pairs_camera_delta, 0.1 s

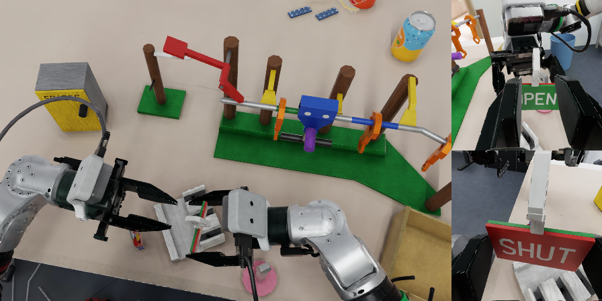R -42 106 537, -96 8 26, 2 -92 38, 67. L -75 78 491, 97 23 -1, -22 89 -39, 27. Camera 662, 0 -46 -89

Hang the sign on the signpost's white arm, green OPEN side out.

R: grip=-10 | L: position x=+8 y=+3 z=+3 rotation rx=-0.1 ry=+6.6 rz=-2.3 grip=-1
